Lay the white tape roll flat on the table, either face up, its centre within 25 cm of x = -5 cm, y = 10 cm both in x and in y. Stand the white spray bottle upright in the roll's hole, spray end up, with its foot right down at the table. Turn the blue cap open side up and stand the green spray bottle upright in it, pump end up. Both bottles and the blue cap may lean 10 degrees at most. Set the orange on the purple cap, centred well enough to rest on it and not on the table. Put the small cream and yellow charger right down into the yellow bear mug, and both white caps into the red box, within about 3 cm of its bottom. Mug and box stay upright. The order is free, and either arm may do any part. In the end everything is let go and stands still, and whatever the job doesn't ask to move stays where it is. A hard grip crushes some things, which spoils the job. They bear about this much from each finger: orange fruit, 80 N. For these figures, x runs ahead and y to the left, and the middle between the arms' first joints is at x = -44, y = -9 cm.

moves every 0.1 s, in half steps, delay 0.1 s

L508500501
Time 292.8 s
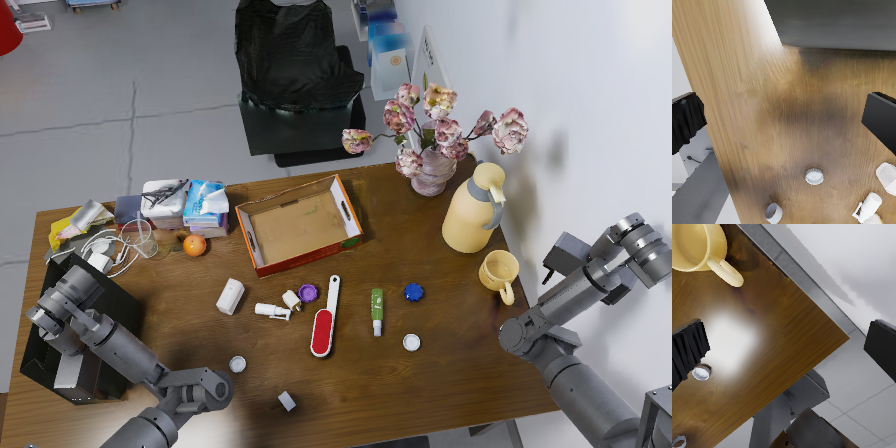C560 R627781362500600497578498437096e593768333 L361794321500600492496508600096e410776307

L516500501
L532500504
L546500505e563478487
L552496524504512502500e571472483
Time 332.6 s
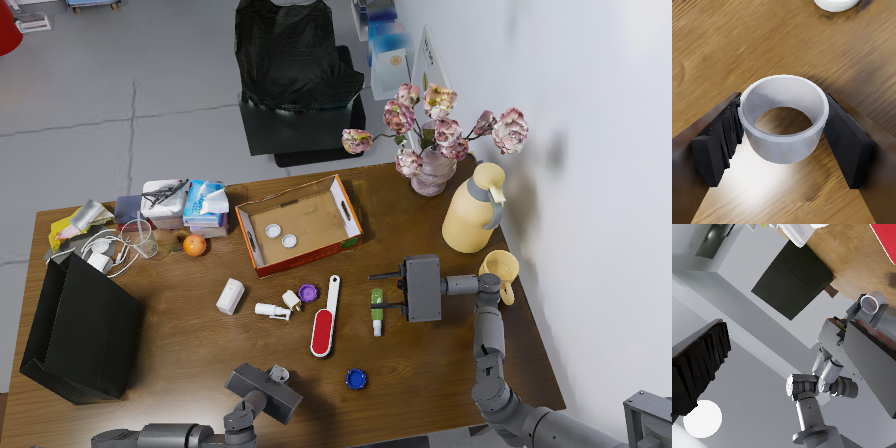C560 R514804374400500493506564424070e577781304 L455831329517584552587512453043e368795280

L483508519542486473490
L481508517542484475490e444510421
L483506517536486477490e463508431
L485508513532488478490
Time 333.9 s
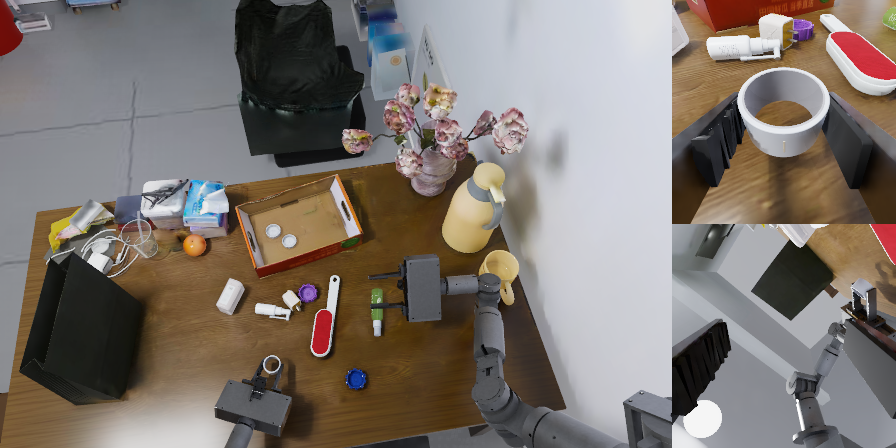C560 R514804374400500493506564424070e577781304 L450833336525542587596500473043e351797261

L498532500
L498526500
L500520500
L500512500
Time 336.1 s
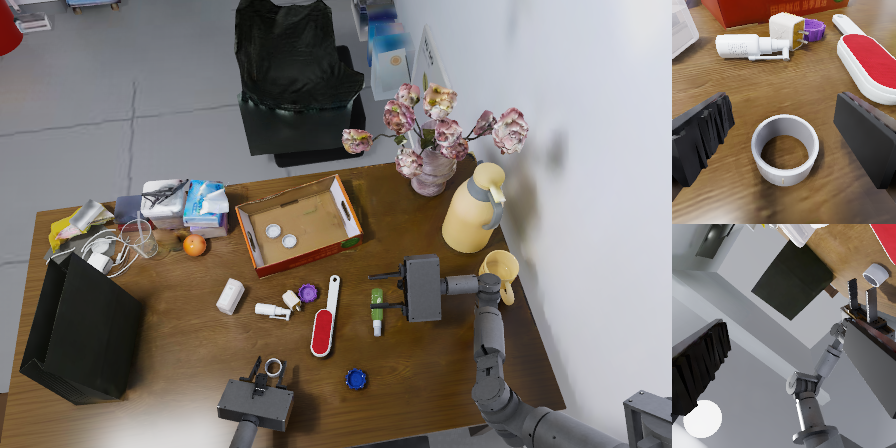C560 R514804374400500493506564424070e577781304 L450831339517545588598498482061e359799262

L524470578483456489500
L526474578483452487500
L522476574483450487500
L517482565481452487500
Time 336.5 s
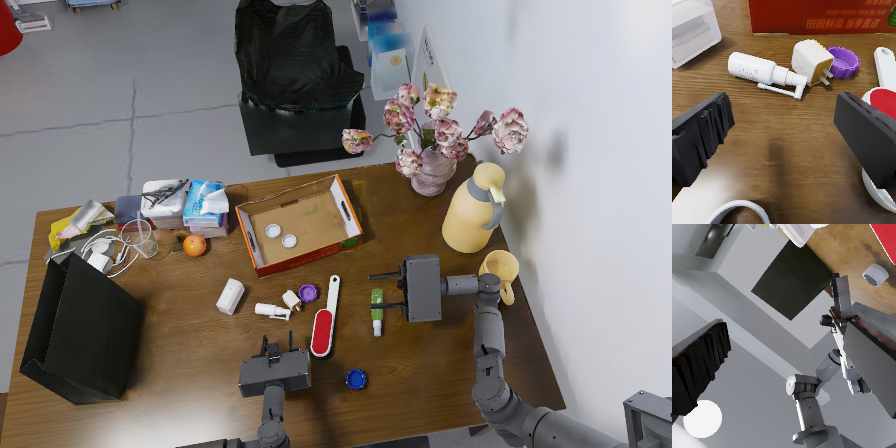C560 R514804374400500493506564424070e577781304 L454825357488557581597489522062e389798269

L515482563481450487500
L510484555483450487500e619448549
L506486551483452487500
L501492540481450487500
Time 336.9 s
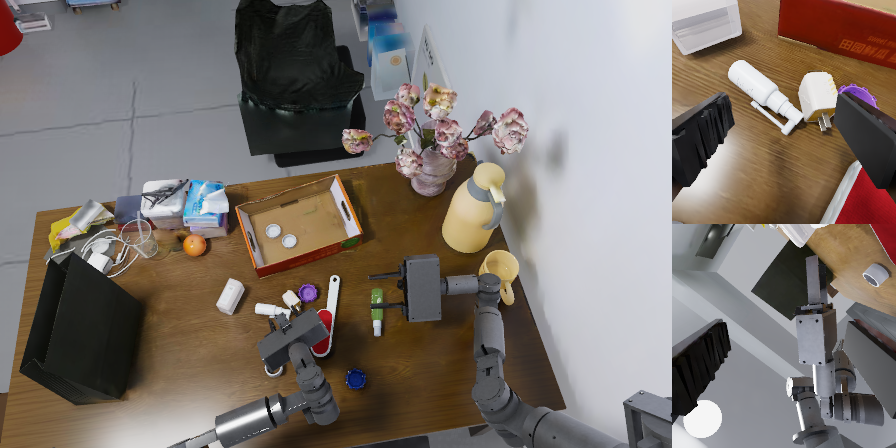C560 R514804374400500493506564424070e577781304 L456823367468568566582486555062e412789279

L499492536483450487500
L496492532483452487500
L490492525483452487500e544420576
L485496519483452489500e530422575
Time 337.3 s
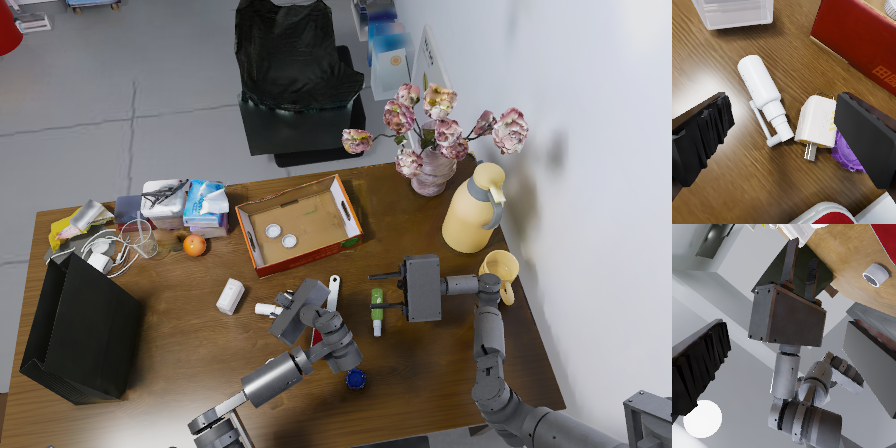C560 R514804374400500493506564424070e577781304 L454823374454581536550490586062e429772293

L479500514483452489500
L477512506487458489500
L476522504489466491500
L478530502490478495500
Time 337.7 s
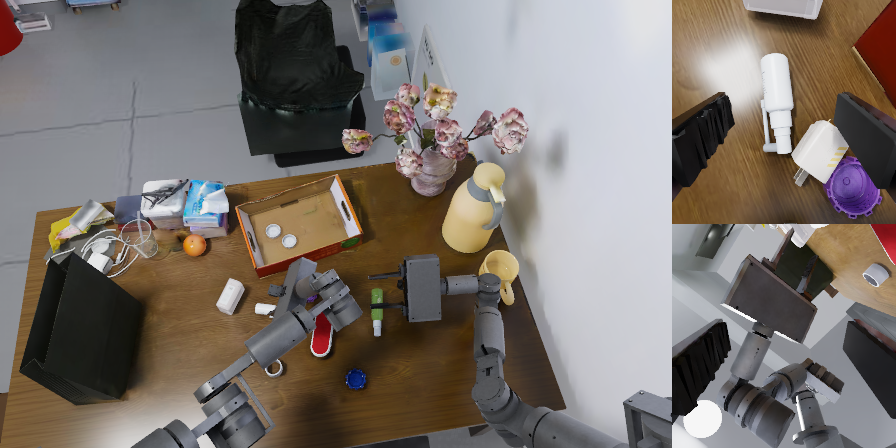C560 R514804374400500493506564424070e577781304 L450825376453587513522497597062e433760304

L482530503496490498500
L486524501
L490518501
L496508500
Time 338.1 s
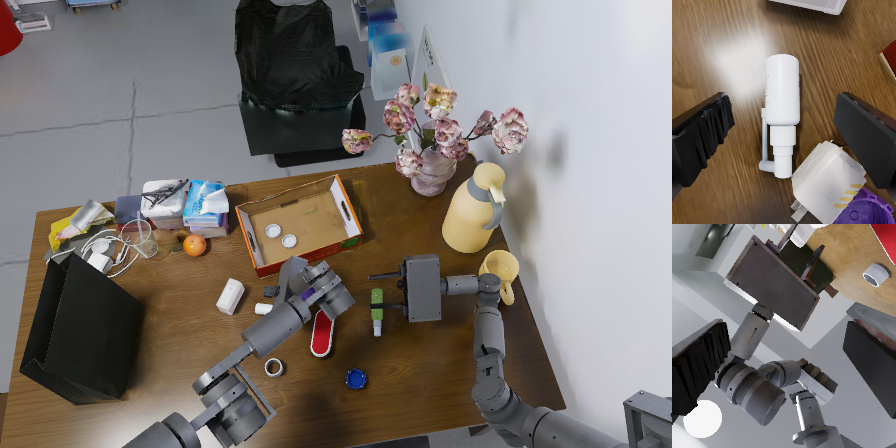C560 R514804374400500493506564424070e577781304 L446832376454588507515500599062e433757307

hold
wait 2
L498506500
L496512500
L492520499500498500500
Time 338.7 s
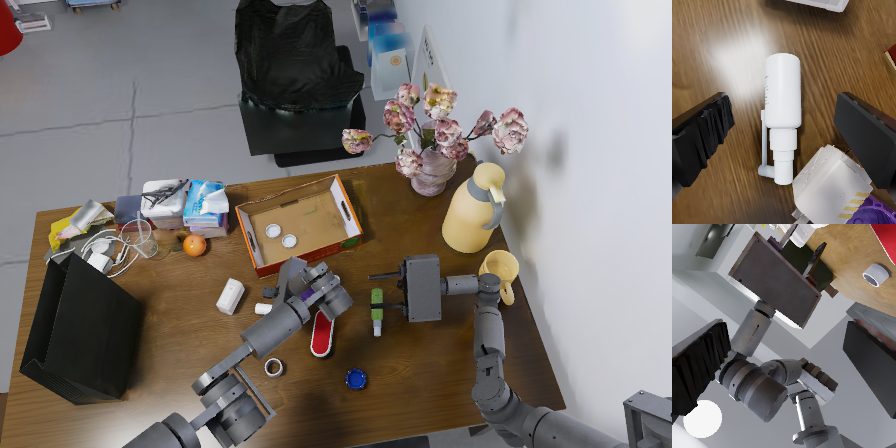C560 R514804374400500493506564424070e577781304 L446833376454588507515500599062e432758307

L488526501
L488524501
L490522499
L492520499
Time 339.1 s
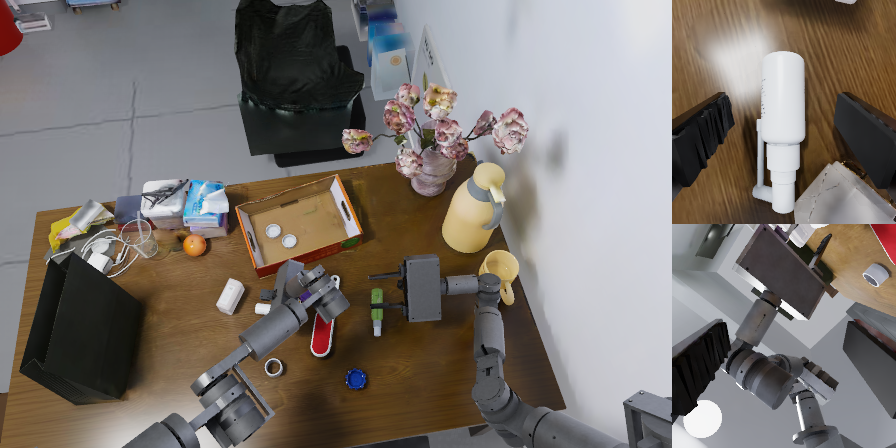C560 R514804374400500493506564424070e577781304 L444838376454588507514500599062e432758307

L492516501
L494510502
L496506500
L500502500500498500460
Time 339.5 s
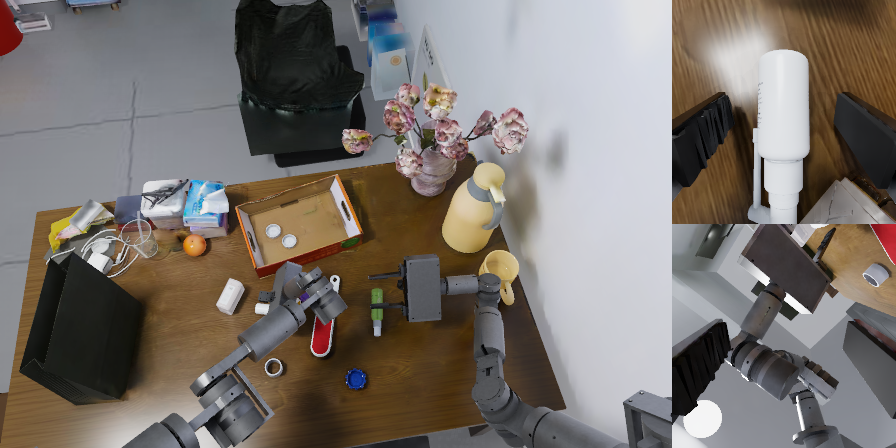C560 R514804374400500493506564424070e577781304 L442841377454588507514500599062e431759307

L500500500500498500460e500492506
L500500500500500500483
L498500502500500502493
L500500500500500500493
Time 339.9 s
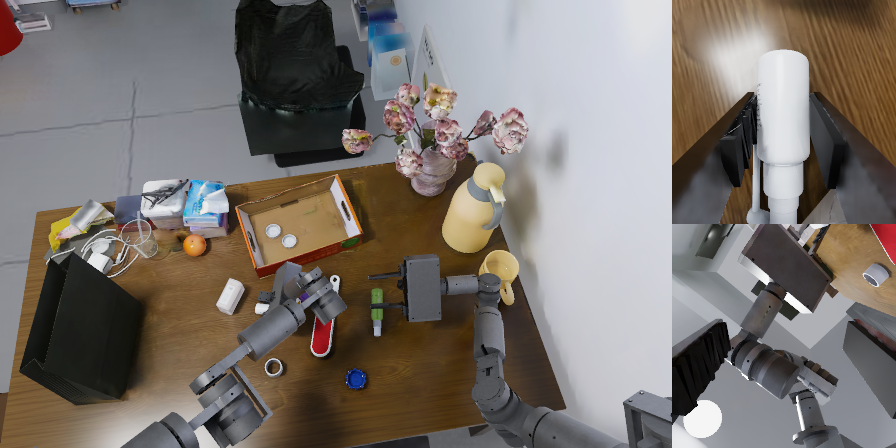C560 R514804374400500493506564424070e577781304 L442841377453588506513500599028e431758308

L502498500500500500493
hold
hold
L500500500500500500504
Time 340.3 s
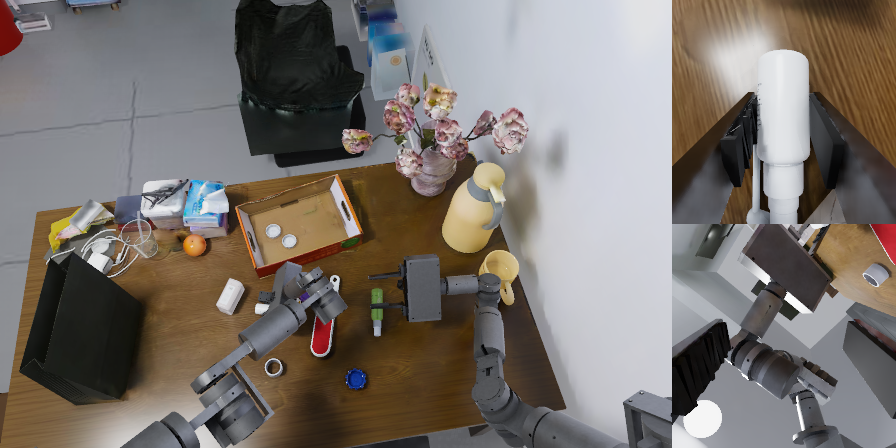C560 R514804374400500493506564424070e577781304 L442841377453588506513500599028e432757308

hold
L500500500500500500490
L500500500500500500504
L500492500
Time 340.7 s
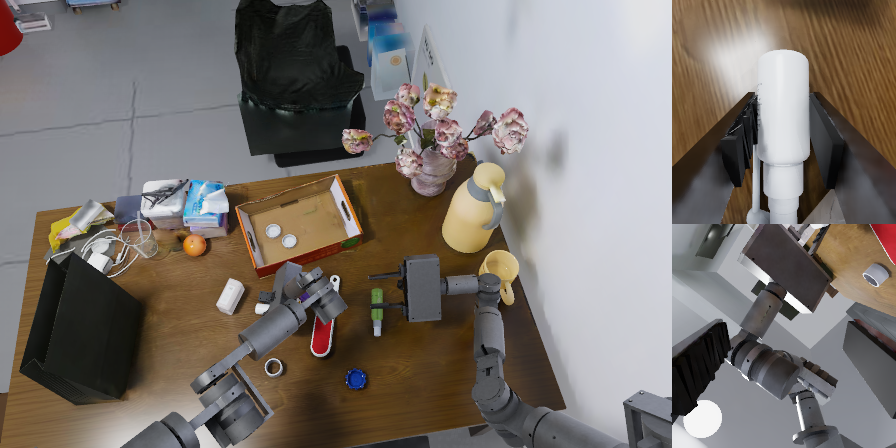C560 R514804374400500493506564424070e577781304 L442841377453588506513500599027e432758308

L500484500
L500468500
L500452500
L500450496500502494500
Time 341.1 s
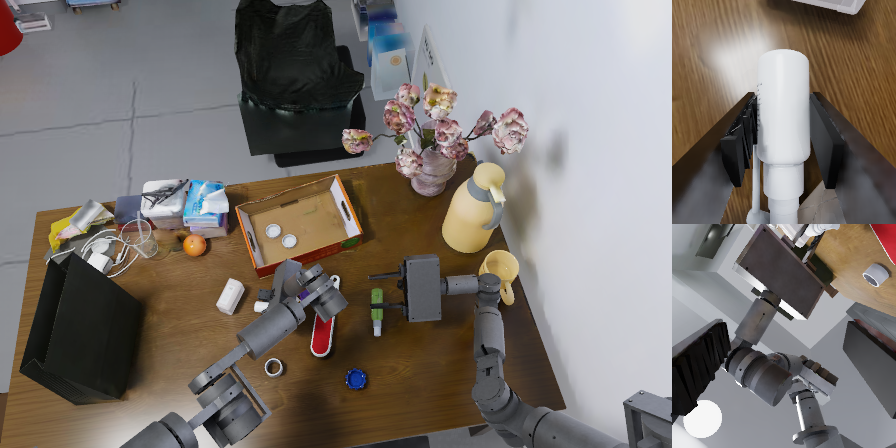C560 R514804374400500493506564424070e577781304 L442835376453588506513500599028e429760308

L501450492499504488500e458534503
L504468478492506475500
L507482466489508463490
L505498456488508453504
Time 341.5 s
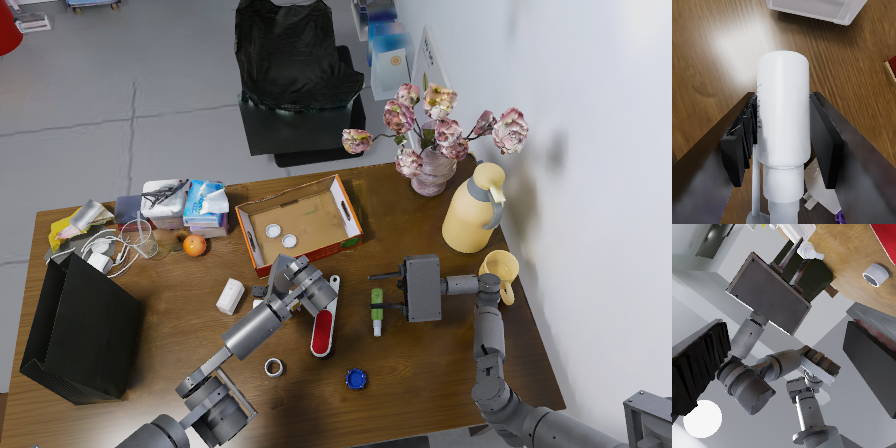C560 R514804374400500493506564424070e577781304 L443826373467594504517502599028e420768307

L508504448484508447500
L508506446482508446500
L508506448484508445500
L508506446484508445500
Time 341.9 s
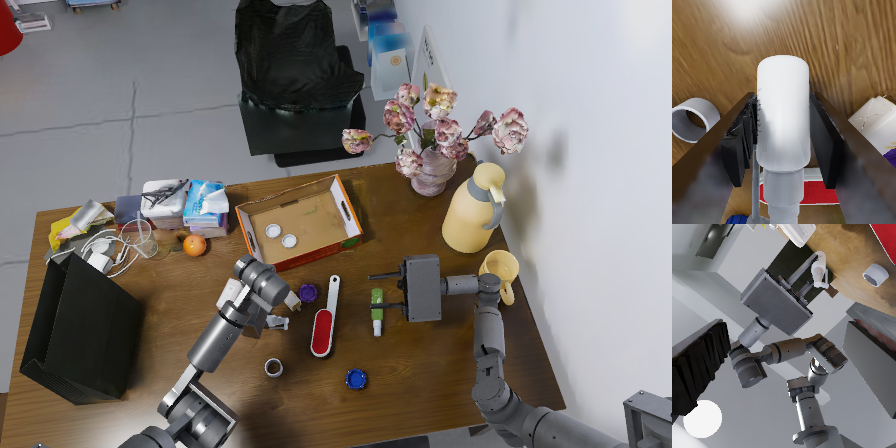C560 R514804374400500493506564424070e577781304 L446826362507599493525505597028e408780300

L508504446482508446500
L506502446484508447500
L506502446484510447500
L506504446484510447500
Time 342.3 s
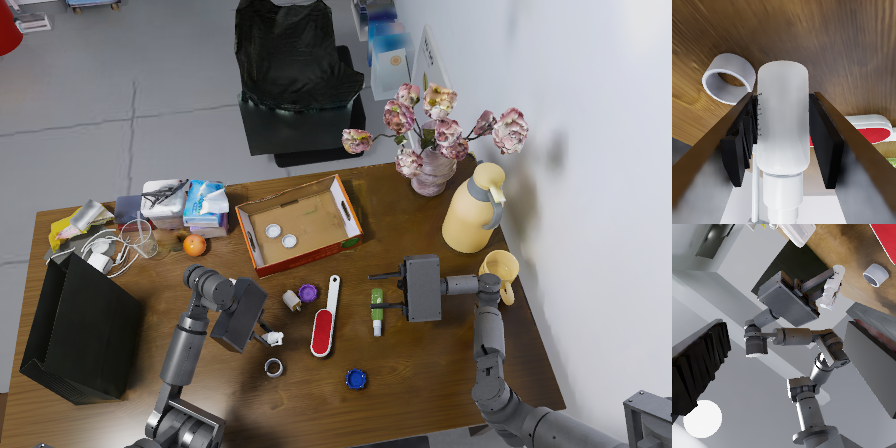C560 R514804374400500493506564424070e577781304 L449826348551583476535505593028e400790291

L506502448484508445500
L506502452484506451500
L505502458485506459490
L502502470490506469504
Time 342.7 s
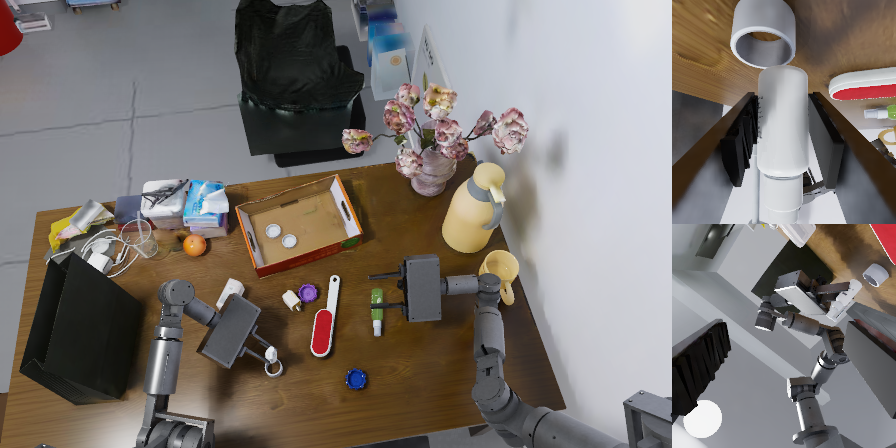C560 R514804374400500493506564424070e577781304 L450826338574558466541501591028e395794286

L499500484495502482500
L501500492499500492500
hold
hold
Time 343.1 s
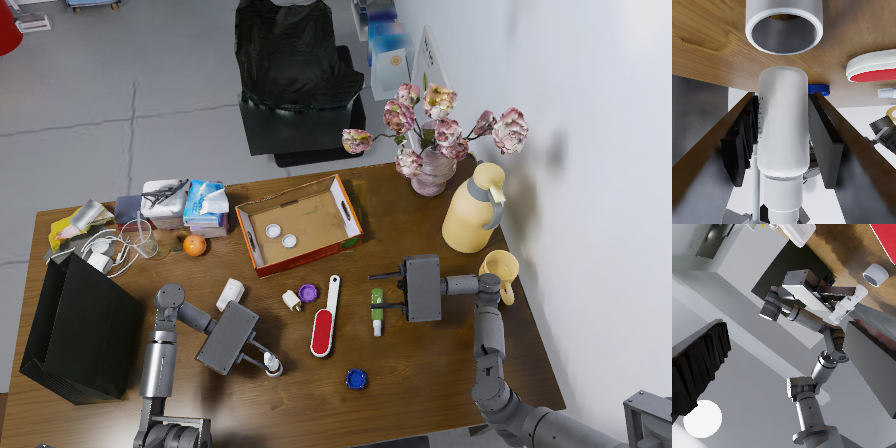C560 R514804374400500493506564424070e577781304 L450826335580547462543499590027e394795284

hold
L500504502
L498510502500500502500
L498516502502500506500
L498520502504500506500
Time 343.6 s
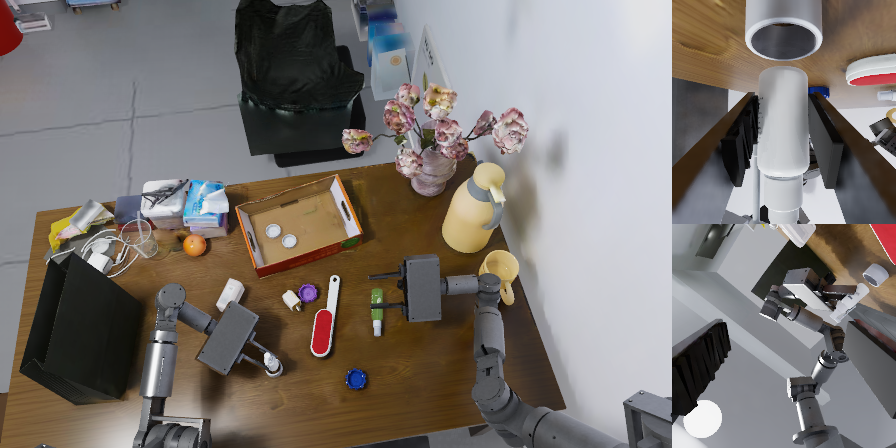C560 R514804374400500493506564424070e577781304 L450828335579548463543500590027e393795284

L498520500
L500518500
L500516500
L500514500
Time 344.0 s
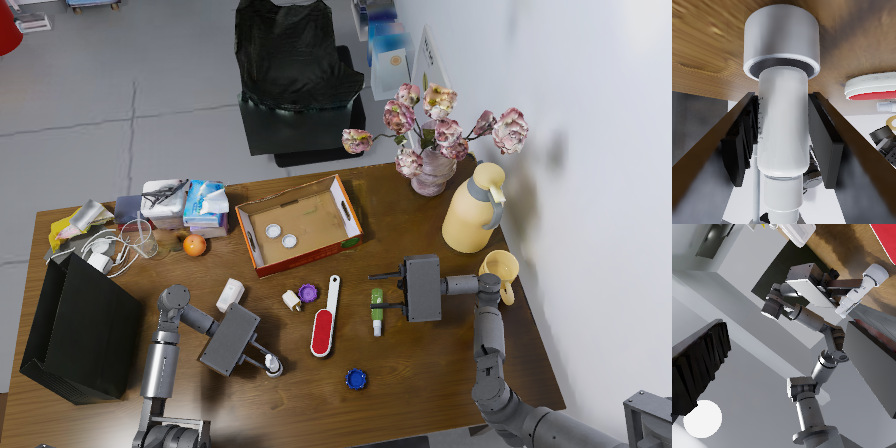C560 R514804374400500493506564424070e577781304 L450832336578550463543499590027e393795284

L500512500
L498508500
L498504500
hold
